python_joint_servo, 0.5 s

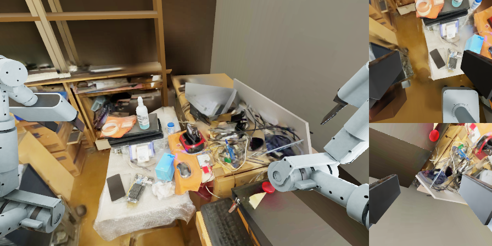R joints -13 107 -89 118 -40 -156 14, 485 -424 548, 39 -4 -92, 62 75 24, 88. L joints -149 -88 103 -113 -7 132 -17, 614 417 456, 48 2 -88, 2 -100 -2, 88. Base. Camera 117 2 835, 81 0 -59, 0 -100 0
right.servo_j([-0.232, 1.859, -1.546, 2.060, -0.707, -2.728, 0.241])
right.gripper.move(0.088)
left.servo_j([-2.607, -1.528, 1.805, -1.979, -0.124, 2.301, -0.297])
left.gripper.move(0.088)
base.move(0.000, 0.000, 0.000)

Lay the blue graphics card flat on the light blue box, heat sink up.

base.move(0.025, 0.002, -0.013)
